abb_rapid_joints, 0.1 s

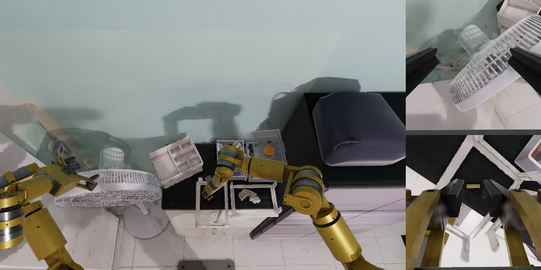R joints -149 -111 138 -55 142 66 36, 411 1 101, 12 9 -99, 58 -82 0, 26. L joints -34 46 -40 -115 -111 135 -52, 400 458 439, 53 -1 -84, -51 -80 -32, 91. Camera 57 56 1273, 50 -2 -87, -1 -100 1
T_ROB_R: MoveAbsJ [-149.2,-110.6,137.9,-55.2,141.5,66.1,36.3], vmax, fine, tool0;
T_ROB_R: g_MoveTo 26.4;
T_ROB_L: MoveAbsJ [-34.2,45.8,-40.2,-114.7,-110.7,135.1,-52.4], vmax, fine, tool0;
T_ROB_L: g_MoveTo 91.0;

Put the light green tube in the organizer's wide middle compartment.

T_ROB_R: MoveAbsJ [-148.7,-109.9,137.1,-56.5,141.6,64.8,38.1], vmax, fine, tool0;
T_ROB_R: g_MoveTo 25.6;
